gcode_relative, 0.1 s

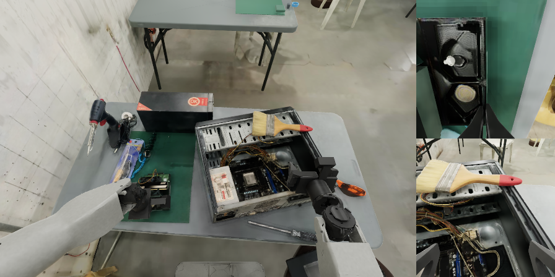R 441 -254 223, 92 -3 -39, -2 -100 2, 89. L 347 298 35, 2 1 -100, -100 -6 -2, 3. Base. Head 0 58. Camera 160 59 840, 53 0 -85, 0 -100 -1

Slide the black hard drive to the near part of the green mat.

T1 G91 G1 X0.0 Y0.0 Z0.0 A0.0 B0.0 C0.0 S89.1
T2 G91 G1 X-0.8 Y-0.3 Z-2.3 A-0.1 B0.1 C0.1 S0.0
